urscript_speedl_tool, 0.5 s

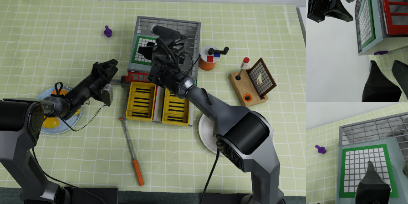R 27 694 479, 1 66 75, 97 18 -18, 51. L -136 738 439, 63 16 76, -11 99 -12, 30. Camera 850, 0 92 38, 100 0 0

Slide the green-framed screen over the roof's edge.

speedl(in_tool([-0.052, 0.017, 0.047, 0.00, 0.00, 0.00]), a=5) # right
rq_move(127) # right
speedl(in_tool([0.000, 0.000, 0.000, 0.00, 0.00, 0.00]), a=5) # left
rq_move(178) # left
